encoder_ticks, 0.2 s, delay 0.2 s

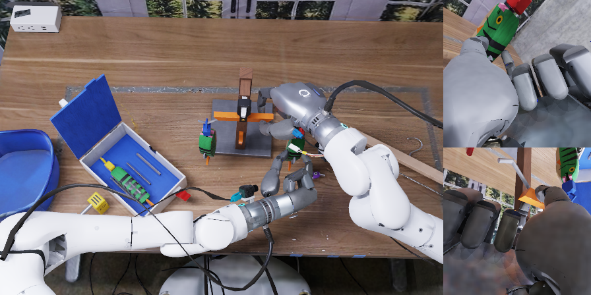R joints -27 -54 -34 -146 -25 -46 38, 510 -37 308, 14 32 -94, -99 6 -13, 10, tips -67 -152 222, -66 -170 224, -35 -148 128, -15 -150 123, 1 -156 118. L joints -5 46 102 -126 141 -6 -19, 472 -121 197, 98 -17 9, -17 -98 0, 26, tips -57 153 220, -57 188 220, -27 155 120, -5 155 118, 13 161 109. Camera 53 51 1195, 40 -1 -92, -1 -100 0
1742,1433,1656,384,1762,1523,2482,10,-67,-152,222,-66,-170,224,-35,-148,128,-15,-150,123,1,-156,118,1996,2572,3212,611,3658,1978,1836,26,-57,153,220,-57,188,220,-27,155,120,-5,155,118,13,161,109

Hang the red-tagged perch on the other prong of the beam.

1742,1433,1656,384,1762,1523,2482,0,-67,-152,222,-66,-169,224,-35,-148,128,-15,-150,123,1,-156,118,2001,2580,3209,636,3678,2010,1858,0,-57,153,220,-57,188,220,-27,155,120,-5,155,118,13,161,109
